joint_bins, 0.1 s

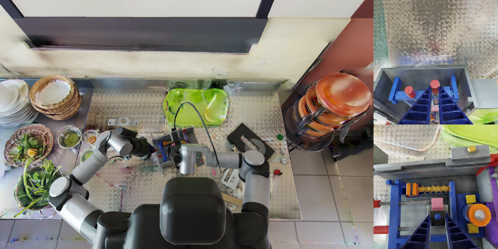R joints -70 -31 69 -106 -38 75 -17, 410 42 55, 50 26 -83, 33 -94 -9, 22. L joints -40 61 -36 -103 80 67 -59, 395 159 51, 14 -38 -91, 94 34 0, 12. Camera 44 -2 1171, 41 -2 -91, 0 -100 2

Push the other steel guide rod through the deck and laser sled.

128 128 128 128 128 128 128 46 127 127 128 129 128 128 128 0
